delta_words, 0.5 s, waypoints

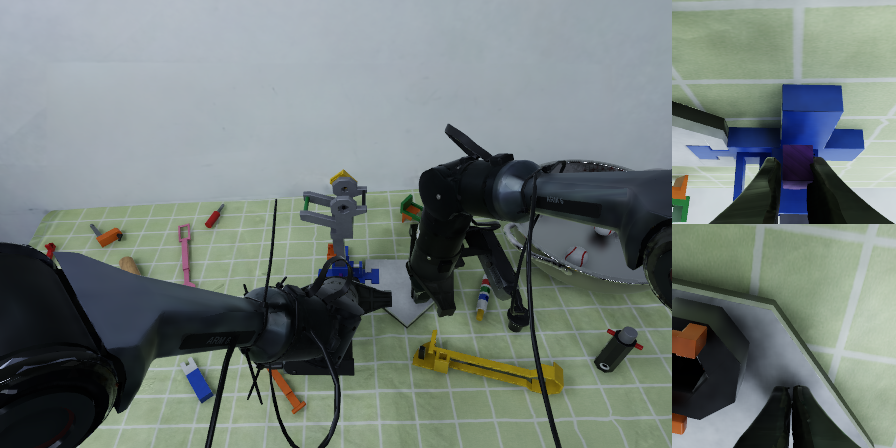R 95 522 368, -10 99 6, 15 8 -98, 0. L -27 507 368, 3 71 70, -100 0 4, 11. Camera 547, -5 70 71, 100 7 0

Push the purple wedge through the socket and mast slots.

R right 1 down 23 near 3 tipnear 1 tipright 1 L left 1 up 1 away 3 cw 1 close 11
